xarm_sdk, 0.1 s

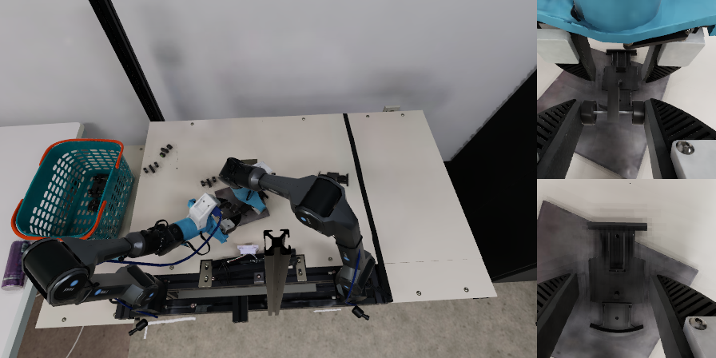R 268 -8 168, 16 -13 -98, -76 -64 -4, 63. L 217 53 207, 55 -65 -53, -76 -65 1, 50. Camera -172 -49 1061, 50 -2 -86, -5 -100 -1
right.set_servo_cartesian([267.8, -8.5, 168.1, -177.6, -11.8, -50.4])
right.set_gripper_position(565)
left.set_servo_cartesian([217.5, 53.0, 207.0, 179.3, -57.8, -49.0])
left.set_gripper_position(451)

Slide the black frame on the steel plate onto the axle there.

right.set_servo_cartesian([266.9, -9.3, 160.1, -178.0, -11.9, -50.1])
right.set_gripper_position(571)
left.set_servo_cartesian([217.5, 52.9, 207.0, 179.4, -57.7, -49.1])
left.set_gripper_position(353)
